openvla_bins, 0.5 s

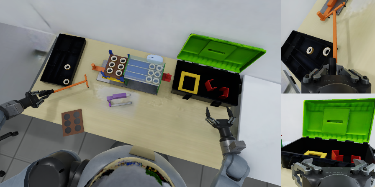R 403 68 852, -2 -84 55, 100 -2 1, 103. L -523 -6 916, 34 -38 86, 31 91 28, 20. Camera 948, 0 -31 -95

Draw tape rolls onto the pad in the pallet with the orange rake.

128 128 128 128 128 128 255 124 158 145 128 134 110 0
